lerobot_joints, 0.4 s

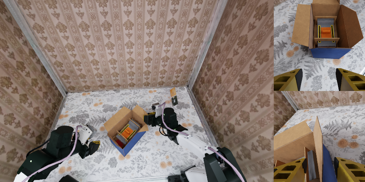R joints 18 75 35 15 -23 16, 343 -123 182, 67 64 -39, 49 -76 -41, 40. L joints -30 42 55 -56 12 11, 178 167 262, 53 -53 -66, -71 -71 0, 49. Camera -89 -35 896, 67 -4 -74, -7 -100 -1
{"right_j1.pos": 18.5, "right_j2.pos": 74.7, "right_j3.pos": 35.3, "right_j4.pos": 15.2, "right_j5.pos": -23.4, "right_j6.pos": 16.4, "right_grip.pos": 42, "left_j1.pos": -29.6, "left_j2.pos": 42.1, "left_j3.pos": 55.2, "left_j4.pos": -55.5, "left_j5.pos": 11.5, "left_j6.pos": 10.5, "left_grip.pos": 52}

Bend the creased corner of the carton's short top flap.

{"right_j1.pos": 19.3, "right_j2.pos": 75.8, "right_j3.pos": 36.8, "right_j4.pos": 14.9, "right_j5.pos": -20.9, "right_j6.pos": 17.0, "right_grip.pos": 43, "left_j1.pos": -29.6, "left_j2.pos": 42.1, "left_j3.pos": 55.2, "left_j4.pos": -55.5, "left_j5.pos": 11.5, "left_j6.pos": 10.5, "left_grip.pos": 53}
